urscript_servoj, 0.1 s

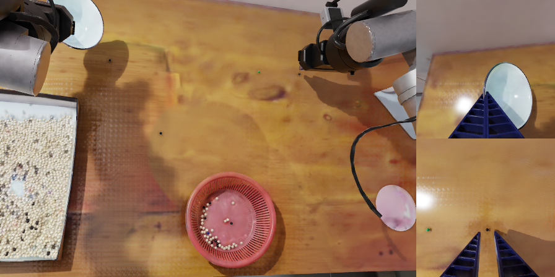R joints -55 -19 13 -50 -23 68 -75, 560 -213 40, 40 1 -91, 1 -100 0, 23. L joints -28 46 -9 -84 36 47 81, 581 359 153, 78 -3 -63, -10 -99 -7, 2. Camera 150 198 699, 31 -21 -93, -6 -98 20
servoj([-0.9530, -0.3267, 0.2352, -0.8685, -0.3973, 1.1940, -1.3102]) # right
rq_move(198) # right
servoj([-0.4824, 0.7993, -0.1622, -1.4689, 0.6308, 0.8264, 1.4215]) # left
rq_move(249) # left

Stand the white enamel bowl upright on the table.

rq_move(196) # right
servoj([-0.4888, 0.7460, -0.0946, -1.3048, 0.7304, 0.7617, 1.3705]) # left
rq_move(255) # left
